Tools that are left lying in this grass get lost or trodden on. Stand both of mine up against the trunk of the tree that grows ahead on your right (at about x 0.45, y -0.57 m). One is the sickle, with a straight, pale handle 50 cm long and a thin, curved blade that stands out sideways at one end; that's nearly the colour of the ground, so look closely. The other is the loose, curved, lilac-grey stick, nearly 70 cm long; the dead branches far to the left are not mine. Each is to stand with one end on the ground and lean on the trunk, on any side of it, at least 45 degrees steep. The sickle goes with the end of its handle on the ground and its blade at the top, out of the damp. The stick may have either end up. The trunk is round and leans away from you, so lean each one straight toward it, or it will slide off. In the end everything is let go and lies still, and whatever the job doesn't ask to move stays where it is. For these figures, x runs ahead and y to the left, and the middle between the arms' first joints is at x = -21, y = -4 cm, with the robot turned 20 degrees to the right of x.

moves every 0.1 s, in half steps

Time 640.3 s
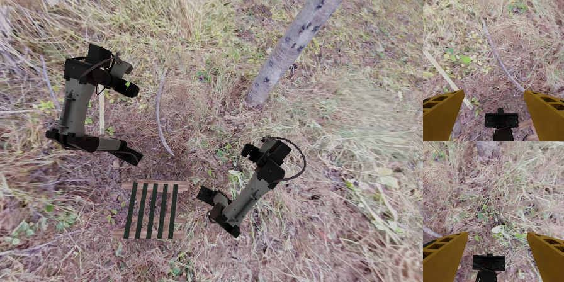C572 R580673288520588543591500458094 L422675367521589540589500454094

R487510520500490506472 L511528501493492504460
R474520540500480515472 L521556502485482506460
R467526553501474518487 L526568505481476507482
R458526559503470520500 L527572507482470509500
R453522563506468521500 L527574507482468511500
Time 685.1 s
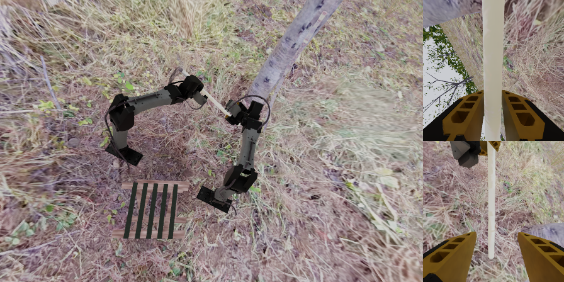C572 R556695353468568566560460570065 L512701392545557569444578472023

L531460506507502488490
L529458507507502488490
L529460507507502488490
L524464506506502490490
L515476502504500493490
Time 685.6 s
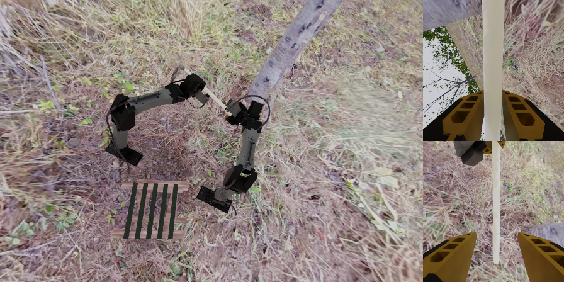C572 R556695353468568566560460570065 L515697393548554569446580475023

L507490502
hold
hold
hold
hold
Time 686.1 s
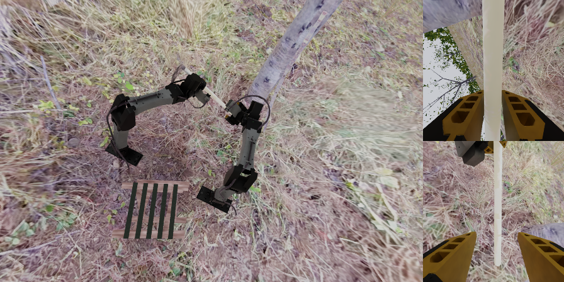C572 R556695353468568566560460570065 L516696393549553570447581476023

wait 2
R493522521502502499500
R487542543
R487546535
R479556537494504502500
R481550543499504498500
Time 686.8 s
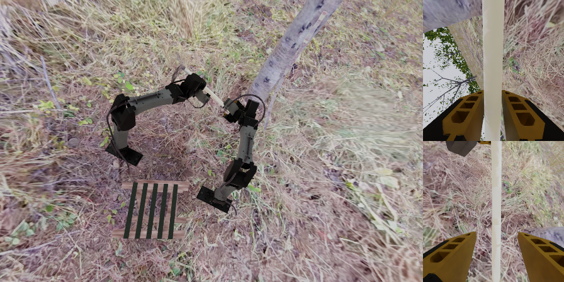C572 R555702361469567568559458569065 L516696393549552570448582475023

R483538536
R483542530496506501500
R488536530498506501500
R488534530
R487528522
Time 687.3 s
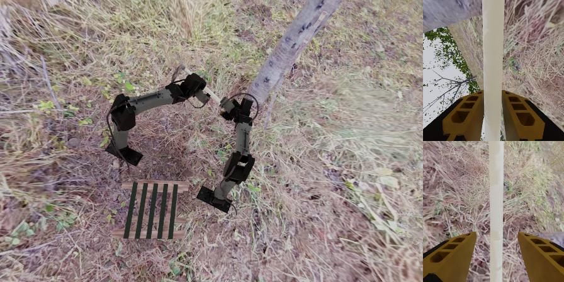C572 R553709367470567568559457568065 L516696393549552570448582475023

R489518522500504500500
R491508521
R491506521
R491506519
R493498519
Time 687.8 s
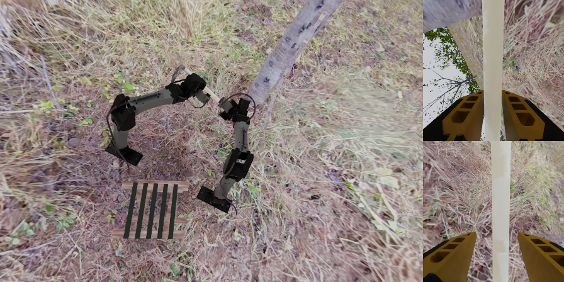C572 R552715369470568567560459569065 L516696393549552570448582475023

R493492521506504498500
R494490522508504498500
R491492521506504498500
R492498515
R493496512
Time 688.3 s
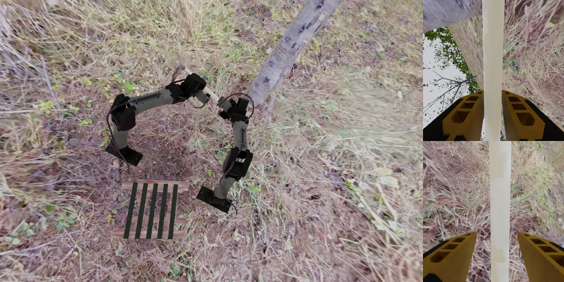C572 R551716371471567568560457568065 L516696393549552570448582475023

R495490512502502499460
R497488511504502499460
R497486511504502499460
R494486510502502499473
R491488507502500501479
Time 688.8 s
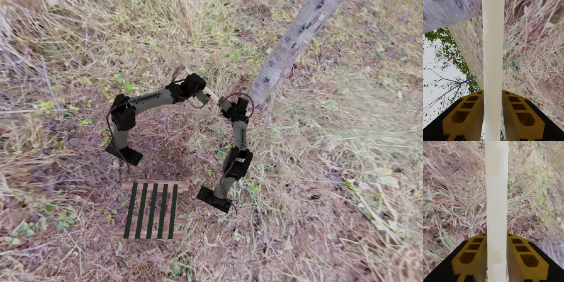C572 R552716372472567569560456567021 L516696393549553569447581476023

R491488507502500501480
R491490507502500501480
R493490506
R493490504
R492490502
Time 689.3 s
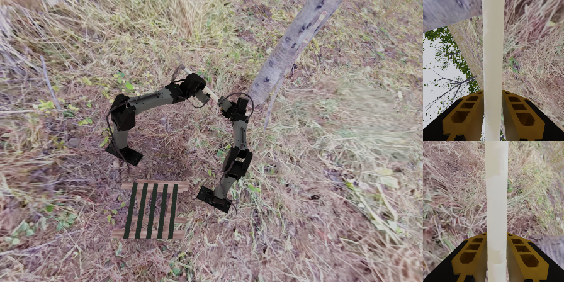C572 R552716372472567569560456567021 L516696393549552570448582476023

R492490502
R494492502
R494492502
R494492502 L501500498498502501540
R494492502 L501500498498502501540
R496492501 L501502498501502502533
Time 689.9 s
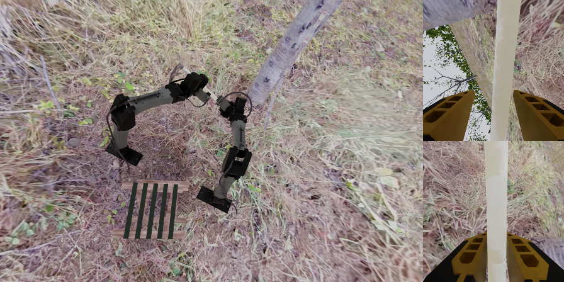C572 R548716373471567568560457567021 L516694394550551570451583475062

R513492501 L497514497500502506506
R520492499 L496516495500502508500
R516492500 L495516495500502508500
R515492500 L497516497500502508500
R513492501 L495516497500502506500
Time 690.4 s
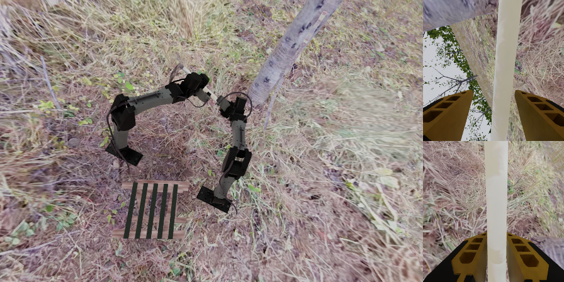C572 R549716373471567569561457567021 L517694393550551570450583476066

R506494500 L495516497498502507500
R500494500 L495516497
R498496501 L496512499
R498496501 L498508501
R500496500 L498508501
